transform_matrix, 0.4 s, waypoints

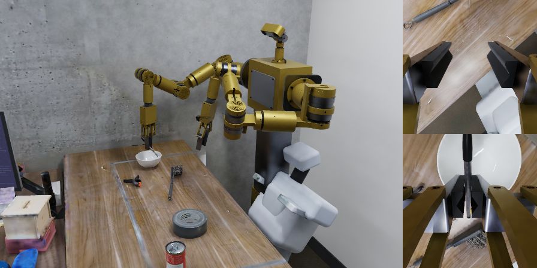R 561 -241 129, 4 0 -100, -83 -56 -4, 6. L 371 59 221, 15 -15 -98, -70 -72 0, 44. Camera 939 1615 883, -32 -88 -34, -94 34 0
right matrix: 0.556 -0.830 0.043 0.561 -0.831 -0.557 0.001 -0.241 0.023 -0.037 -0.999 0.129; gripper: 0.006
left matrix: 0.701 -0.698 0.148 0.371 -0.682 -0.716 -0.149 0.059 0.210 0.003 -0.978 0.221; gripper: 0.044

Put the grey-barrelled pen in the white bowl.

right matrix: 0.493 -0.869 0.045 0.577 -0.866 -0.495 -0.070 -0.294 0.083 -0.004 -0.997 0.138; gripper: 0.001
left matrix: 0.700 -0.697 0.152 0.373 -0.681 -0.717 -0.150 0.058 0.213 0.001 -0.977 0.220; gripper: 0.046
